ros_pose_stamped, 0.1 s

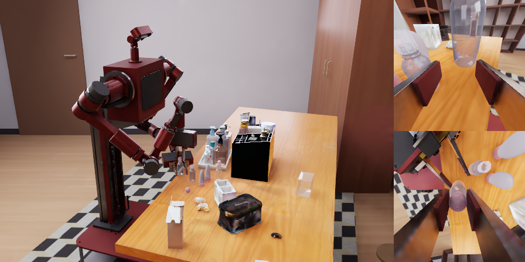R 288 -112 140, 0 -1 -100, 100 -2 0, 23. L 283 -92 50, 54 -80 -25, -83 -56 0, 47. Camera 944 -1679 903, -32 88 -34, 94 34 0
right_pose: {position: {x: 0.2877, y: -0.1119, z: 0.1404}, orientation: {x: 0.715, y: 0.699, z: -0.001, w: 0.003}}
right_gripper: {position: 0.0230}
left_pose: {position: {x: 0.2835, y: -0.0924, z: 0.0502}, orientation: {x: 0.698, y: -0.373, z: 0.541, w: 0.285}}
left_gripper: {position: 0.0472}

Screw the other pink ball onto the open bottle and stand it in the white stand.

right_pose: {position: {x: 0.2976, y: -0.1160, z: 0.1875}, orientation: {x: 0.710, y: 0.704, z: 0.009, w: 0.001}}
right_gripper: {position: 0.0000}
left_pose: {position: {x: 0.2756, y: -0.0675, z: 0.0536}, orientation: {x: 0.700, y: -0.376, z: 0.536, w: 0.286}}
left_gripper: {position: 0.0463}
